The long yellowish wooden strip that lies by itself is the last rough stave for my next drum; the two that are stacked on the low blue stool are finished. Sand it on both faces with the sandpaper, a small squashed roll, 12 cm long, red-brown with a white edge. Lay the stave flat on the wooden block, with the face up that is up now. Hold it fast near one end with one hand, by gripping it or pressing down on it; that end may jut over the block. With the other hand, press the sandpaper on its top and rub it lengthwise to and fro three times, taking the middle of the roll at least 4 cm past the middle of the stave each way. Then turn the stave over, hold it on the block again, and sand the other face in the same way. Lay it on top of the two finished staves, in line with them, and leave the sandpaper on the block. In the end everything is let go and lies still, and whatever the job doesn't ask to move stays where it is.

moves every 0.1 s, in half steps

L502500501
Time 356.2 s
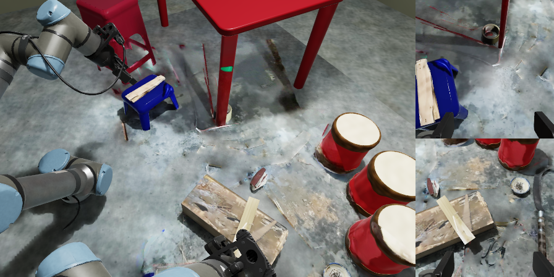C554 R527653279543586526550501414088 L438654437543587525550500414088

L511500502496498500500
L523498504493496500500
L536498505488494500500
L551500504486494501500
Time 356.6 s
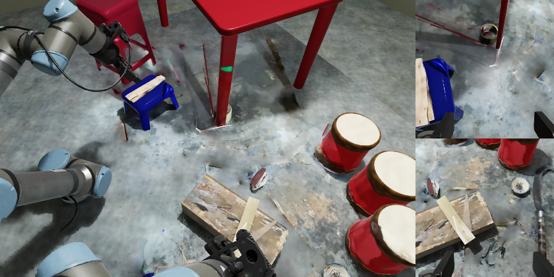C554 R527653279543586526550501414088 L441654437543588522552496415088

L567502504481492501500
L581506503478490501500
L595512500477488503500
L609520492475486506500
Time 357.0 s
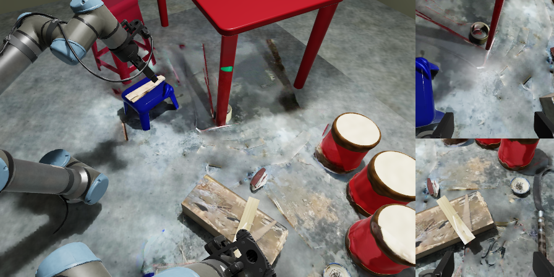C554 R527653279543586526550501414088 L458656437540591512558485420088

L624528482476486509500
L638538469477484512500
L649550455479484513500
L659560438480482514500
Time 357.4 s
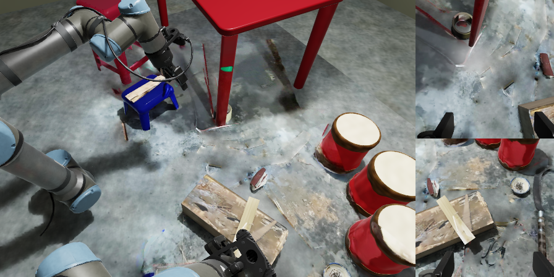C554 R527653279543586526550501414088 L483664431533595502567478429088

L663572419481482517500
L665584400484482519500
L659594382486482520500
L651604364491482520500
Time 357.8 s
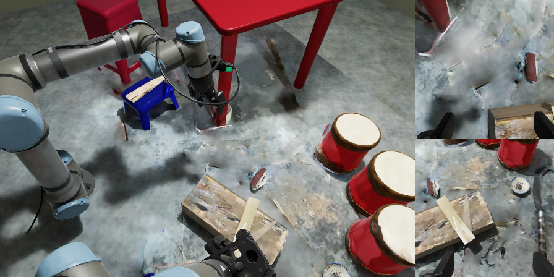C554 R527653279543586526550501414088 L513679412521598495577480440088

L640610348493482519500
L627618333496482519500
L610618328499482518500
L592620327502484517500
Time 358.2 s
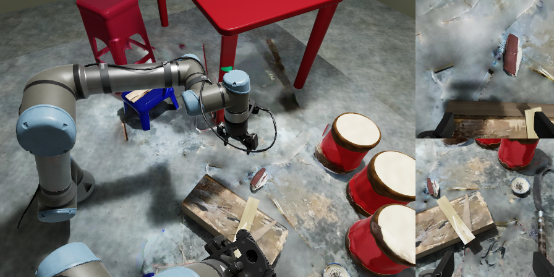C554 R527653279543586526550501414088 L535700381510599495586489450088

L574616330504486514500
L558610337505486512500
L543600351506488510500
L529588371504490509500
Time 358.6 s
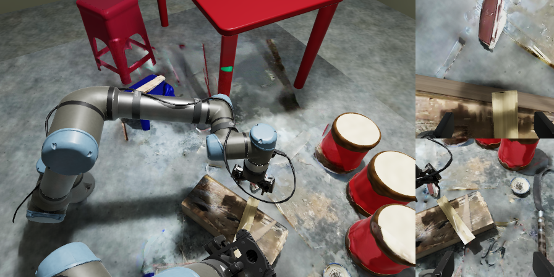C554 R527653279543586526550501414088 L545720352503600498590497457088

L518574394503492506500
L510554423504494505500
L507534453
L503514479
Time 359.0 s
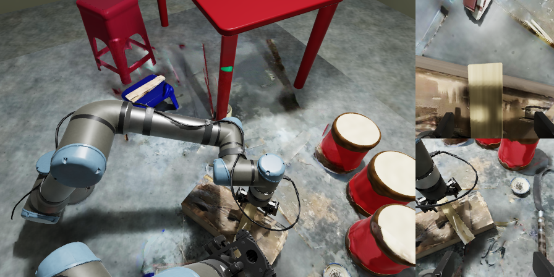C554 R527653279543586526550501414088 L547729339500600500592500460088

L501504494
hold
hold
hold
L497504501500500500477
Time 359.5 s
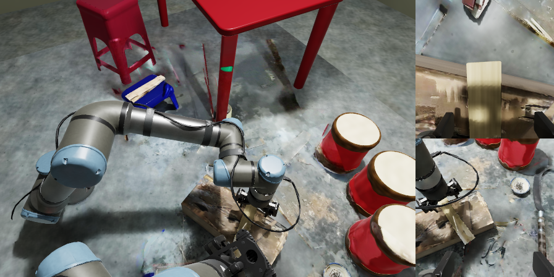C554 R527653279543586526550501414088 L547729339500600500592500460088

L493508500500498500477
L490510501500498500477
L493504500500498500493
L495502501
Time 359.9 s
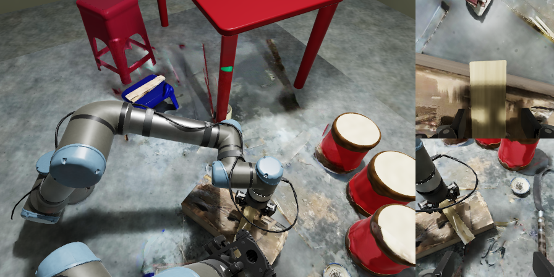C554 R527653279543586526550501414088 L546731339500600500592500461065

L495502501
L495504501
L497502501
L497502501
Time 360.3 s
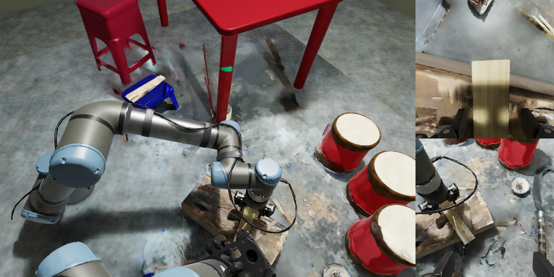C554 R527653279543586526550501414088 L545732339500600500592501461064

L497502501
hold
L499500502
L499500502
